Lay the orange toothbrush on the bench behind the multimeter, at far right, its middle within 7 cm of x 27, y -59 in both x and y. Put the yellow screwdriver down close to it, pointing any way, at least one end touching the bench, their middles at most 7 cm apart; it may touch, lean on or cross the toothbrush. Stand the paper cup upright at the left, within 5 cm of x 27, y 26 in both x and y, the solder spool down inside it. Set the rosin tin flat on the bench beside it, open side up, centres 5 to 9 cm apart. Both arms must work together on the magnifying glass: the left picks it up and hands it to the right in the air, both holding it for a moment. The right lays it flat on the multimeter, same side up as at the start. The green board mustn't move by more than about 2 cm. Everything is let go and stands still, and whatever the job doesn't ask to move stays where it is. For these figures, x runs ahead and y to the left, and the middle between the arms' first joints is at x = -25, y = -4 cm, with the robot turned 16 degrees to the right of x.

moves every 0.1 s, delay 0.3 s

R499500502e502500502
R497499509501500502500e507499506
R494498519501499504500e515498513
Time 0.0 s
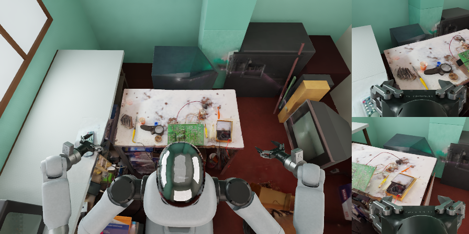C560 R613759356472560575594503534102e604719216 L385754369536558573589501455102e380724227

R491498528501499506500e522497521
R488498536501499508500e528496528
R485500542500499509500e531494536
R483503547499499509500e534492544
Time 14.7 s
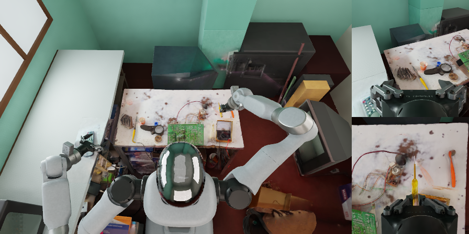C560 R570787425485595527599514508013e607664335 L385754369536558573589501455102e380724227

R525545519501495494490e483532523
R512519509500498497490e493515510
R504503505
R500499502
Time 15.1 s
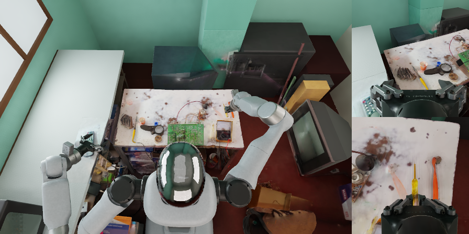C560 R586814439495596529599501514013e599679351 L385754369536558573589501455102e380724227

hold
hold
R499503501
R500506500
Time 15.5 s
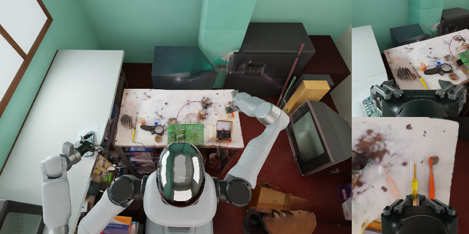C560 R588816440496596529599500515013e597683353 L385754369536558573589501455102e380724227

R500508500
R500508501e490500506
R499505501501500500514e490498506
R502502500500500499512
R502499499500500500510
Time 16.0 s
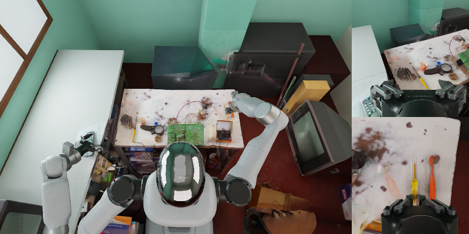C560 R588819440496596529599500515013e597684354 L385754369536558573589501455102e380724227

hold
hold
hold
hold
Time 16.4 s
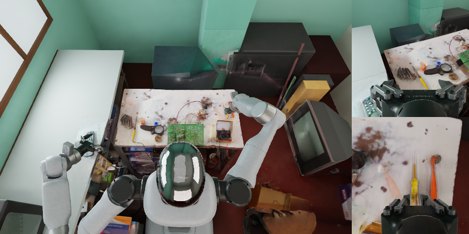C560 R588819441496596529599499515024e594683355 L385754369536558573589501455102e380724227

R498486496500500500510
R496473492500499500510
R482465491501496501540
R470466489501493501540e489465492
R477481492500494501540e487477497
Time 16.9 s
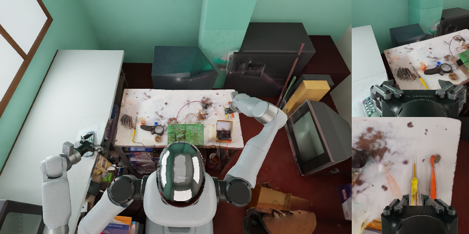C560 R588816439496596529599500516030e595681354 L385754369536558573589501455102e380724227

R492493497500497500530
R502502498500500499519
R500501499500500500509
hold
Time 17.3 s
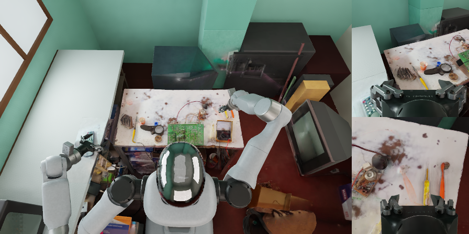C560 R579806437492595530597501523078e593670351 L385754369536558573589501455102e380724227

hold
hold
hold
L501501501e498499502
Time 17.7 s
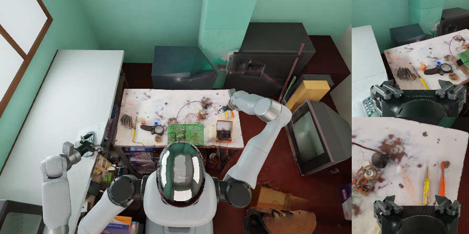C560 R579806436493595530597501523092e593670351 L385754369536558573589501455102e380724227

L502503506499503501500e492498507
L506506512499506501500e483495515
L509509518498508502500e477493522
L511514521497510502500e472490529
L515517526496512503500e467487537
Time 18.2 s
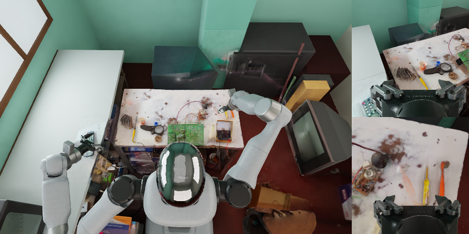C560 R580806437493595530597501523092e593670351 L386755371538559572588502453102e377723230

L517522528495514504500e466485545
L521524531495516505500e465484553
L523528531494517506500e468482560
L527532531493518507500e472480567
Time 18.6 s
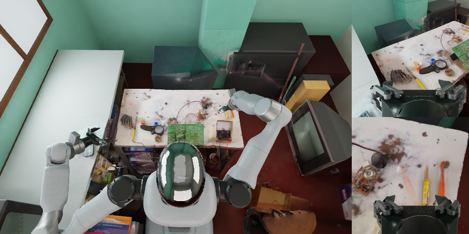C560 R580806437493595530597501523092e593670351 L392760380546563563579503439102e367719243

L529535530493519508500e477479572
L531537528493520510500e484479576
L531538526493520511500e491479578
L532538524493520511500e499480579
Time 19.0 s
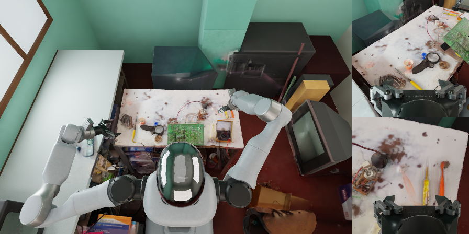C560 R580806437493595530597501523092e593670351 L405773394554573542558505418102e355710273

L530537522494520511500e507482578
L529536520495520512500e514482575
L525534517495519513500e521482571
L525531515496518512500e526485566
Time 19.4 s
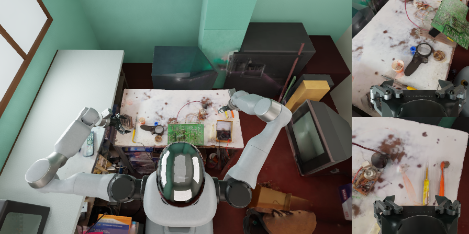C560 R580806437493595530597501523092e593670351 L418786402551583522534504406102e354703301

L521529513496517512500e529487559
L519526512497516511500e531490553
L517522511498514510500e530492545
L513519508498512509500e528493536
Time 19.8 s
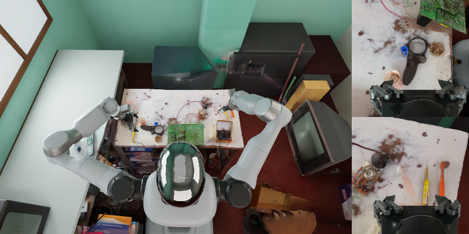C560 R580806437493595530597501523092e593670351 L431801409537593503503502400102e365696332

L510514507499510507500e524495528
L507510505499507505500e518497519
L503507503500504503500e511498511
L500504501e505499505
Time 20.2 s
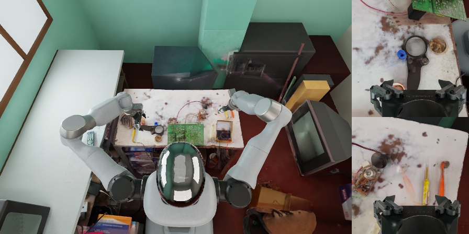C560 R580806437493595530597501523092e593670351 L438807412527596496486500401102e375693346

L498501500
hold
hold
hold
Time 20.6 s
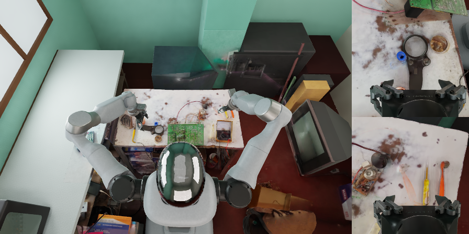C560 R580806437493595530597501523092e593670351 L439810413523597495481499402102e380692350

hold
L501505500500501500470
L502510499500501500470
L503513498499501500463
L502513498499500500479
L502513499500500500488
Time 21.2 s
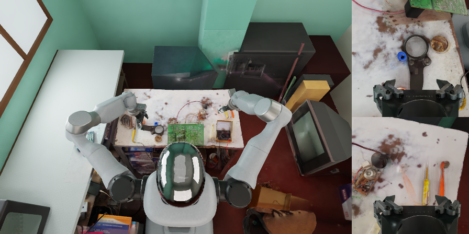C560 R580806437493595530597501523092e593670351 L439811413523597495480500402078e380693351

L503513498
L503513498
L503513499
L502510499499500501495
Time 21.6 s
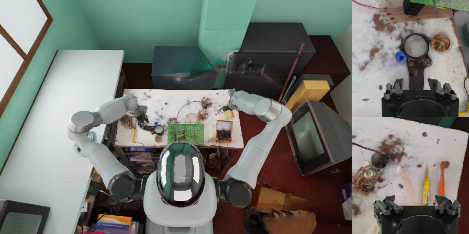C560 R580806437493595530597501523092e593670351 L440816413523597495480499402058e381695352

L502507499499500500495
L501503500500499500467
L500502500500499500469
L500500499500500500479
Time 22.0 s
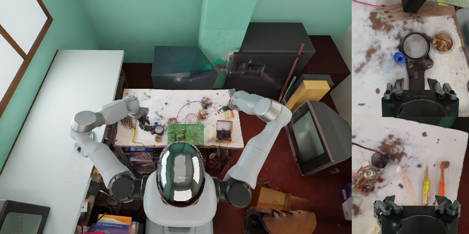C560 R580806437493595530597501523092e593670351 L441820413522597494479499402055e383696354

L499500499500500500485
L499500499500500500485
L499500500500500500485
L499492498
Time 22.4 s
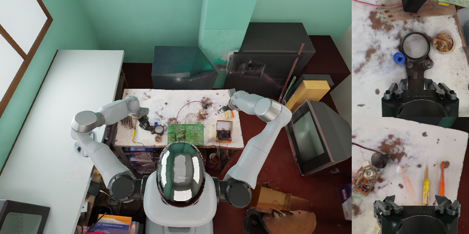C560 R580806437493595530597501523092e593670351 L442820412522597494480499402038e383697354

L499485496
L500470493500498500490
L500461490
L505454492500498499490
L508454494500497500490
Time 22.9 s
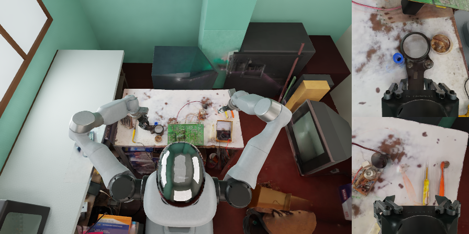C560 R580806437493595530597501523092e593670351 L441816411522597494480499402038e381694352

L521456503
L531460511500498499490
L538463516500498499490
L537464519501497500490
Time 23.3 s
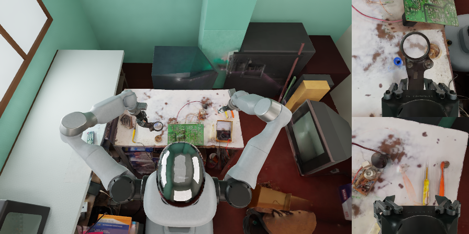C560 R580806437493595530597501523092e593670351 L442799409522597495484498401038e378687347

L538465520501497500490
L538465520500497500490e530478517
L538465520500497500490e533476516
L536465521501497500490
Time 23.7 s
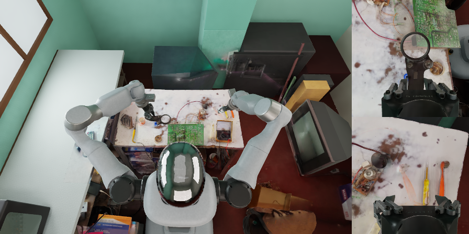C560 R580806437493595530597501523092e593670351 L457784414523597496488498401038e385681352

L520480513
L506492505
hold
hold
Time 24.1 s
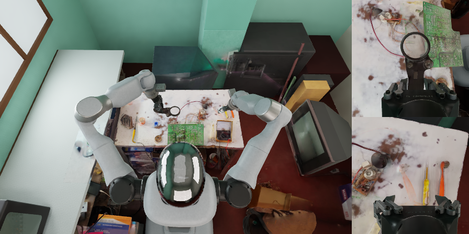C560 R580806437493595530597501523092e593670351 L473770421523597497492499400038e396674358

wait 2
R478488504502495501500e495494500
R422459509505481506500e485479497
R355422503509463510500e472461493
R394440499507473507500e479470494
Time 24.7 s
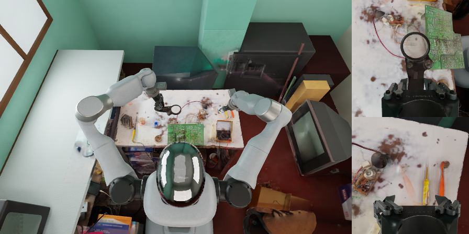C560 R578805437492595530597500524092e591668351 L472770421523597497492499400038e397673358

R388436476507468506500e476466489
R373430446507456503500e469459483
R399442459506468503500e475468487
R433461456504475500500e481476487
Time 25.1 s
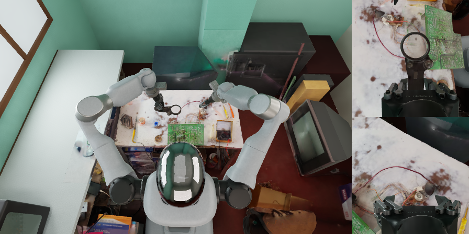C560 R538783439472591532581505559092e584658349 L472770421523597497492499400038e397673358

R454476458502479498500e485482489
R464480473502487500500e488487492
R493497493
R500501498
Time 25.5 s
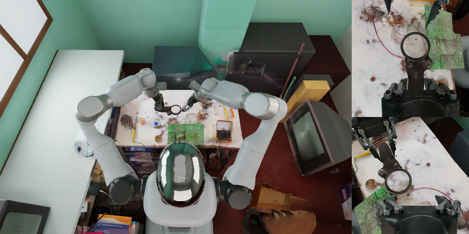C560 R502763423458588522547501588092e576648345 L472770421523597497492499400038e397673358

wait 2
R497505500
R495509501
R495510501
R495508502
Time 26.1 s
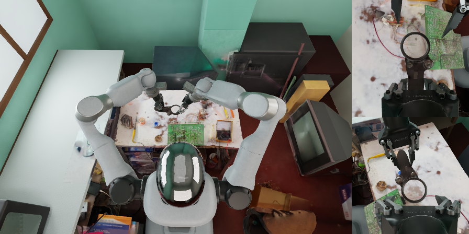C560 R496760419457588520541499591092e573645343 L472770421523597497492499400038e397673358

R495508502e503510508
R494508501e505511508
R495506501
R496504502
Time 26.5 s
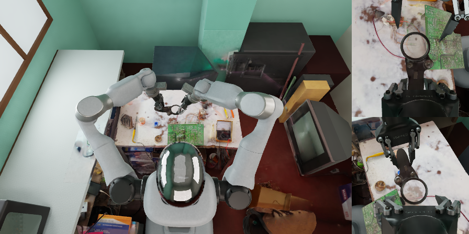C560 R495764420457588520541499591092e572647345 L472770421523597497492499400038e397673358

R496505502
R495505501
R495505501
R496504501e503508505
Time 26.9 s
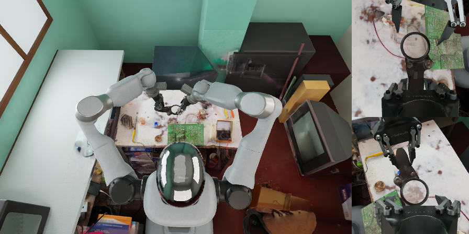C560 R494766420457588520541499591092e573650347 L472770421523597497492499400038e397673358

R497503501e505507504
R497503500
R497503501
R496504501
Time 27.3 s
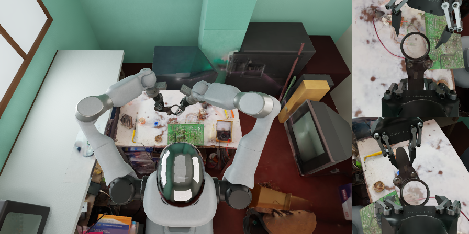C560 R493769420457588520541499591092e573652349 L472770421523597497492499400038e397673358

R496504501
R496504501
R496504501
R496503501
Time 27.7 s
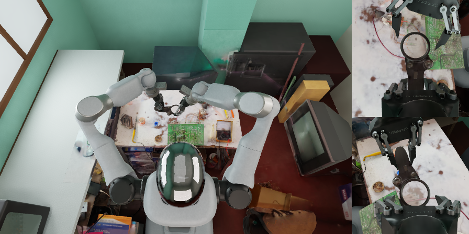C560 R492770421457588520541499591092e573653350 L472770421523597497492499400038e397673358

R496503501
R495503501e503507504
R496502501e504507504
R498500500499501500464
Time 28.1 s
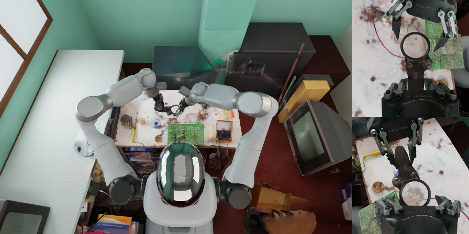C560 R492771421457588520541499591092e573654351 L472770421523597497492499400038e397673358

R499499501500501500464
R498499501500500500473
R498499500500500500485
R498499500500500501485
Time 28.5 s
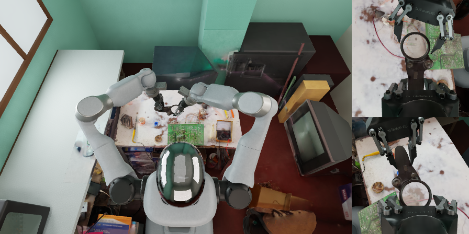C560 R491772421458588520542500591077e574655352 L472770421523597497492499400038e397673358

R498499500500500501485
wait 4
L501500500500500500519
L501500500500500500519
L501500501500500500516
R503502500 L501500501500500500505
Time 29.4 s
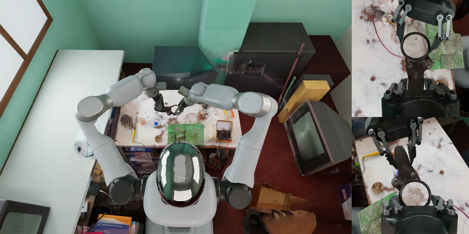C560 R491772421457588520542500591072e574656352 L472770421523597497492499400040e397673358

R503502500
R503502500
R502501500
hold
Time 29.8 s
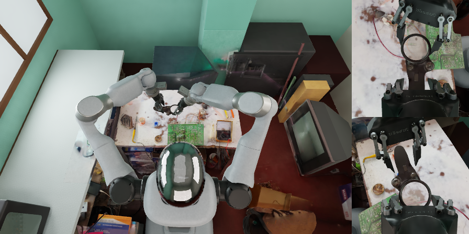C560 R490772421457588520542500591072e574656352 L472770421523597497492499400056e397673358

L498492500
L495483500
L489474502
L483471503e499476487
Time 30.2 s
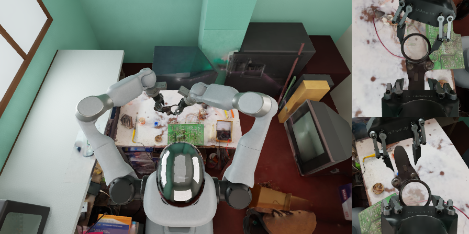C560 R490772421457588520542500591072e574656352 L472770421523597497492498400056e397673358

L477468503e499473485
L474467503
L484481502
L492495503
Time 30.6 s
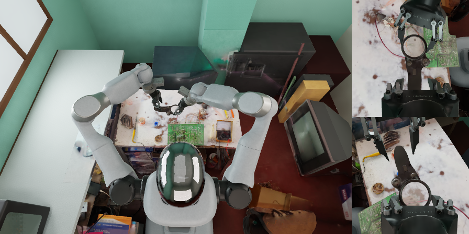C560 R490772421457588520542500591072e574656352 L468760421524597496492498400056e396668355

L497501500
L497501500
L497501500
L497501500
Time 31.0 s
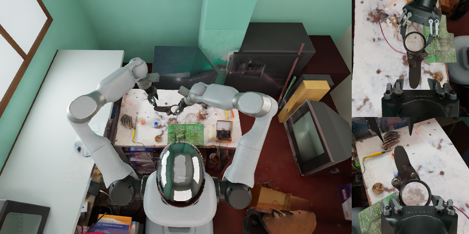C560 R490772421457588520542500591072e574656352 L464753422524597497492499400056e395663352

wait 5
R512503504501503500490e505499498
R543512512502510500490e519499492
R584524518502519500490e537499485
R619536513502528499490e552501476
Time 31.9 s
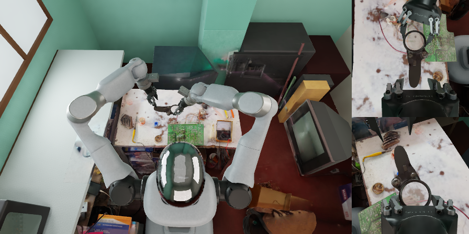C560 R491772422457588520542499591072e575656351 L463753422523597497492499400056e395663351

R638544497501534500490e560504468
R640551472499537501490e561508462
R630554451497537501490e557512460
R605551438496534502490e549514462
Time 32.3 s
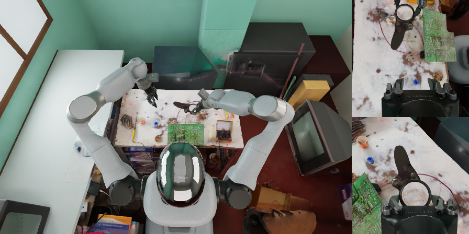C560 R528782427466587537568495573072e589656344 L463753422523597497492499400056e395663351

R574541440495528502490e537514469
R540526457496517502490e522509480
R513510482499506501490e508504492
R502501497
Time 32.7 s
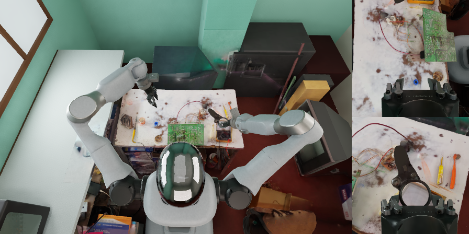C560 R580804404488588546596498527072e610660328 L463753422523597497492499400056e395663351

hold
hold
hold
hold
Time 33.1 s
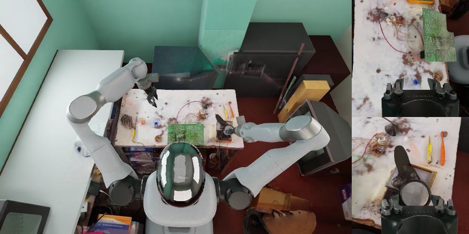C560 R583806400490588546598500522072e614662325 L463753422523597497492499400056e395663351

R500504500
R500507500
R500510500
R500510502
R500506501500500500520
R501502501500500500520
R501500501500500500517
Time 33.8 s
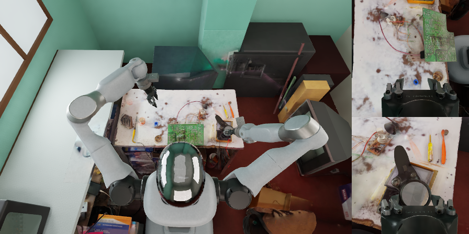C560 R582809399490588546598500522072e614664326 L463753422523597497492499400056e395663351

R500500501500500500505
hold
hold
hold
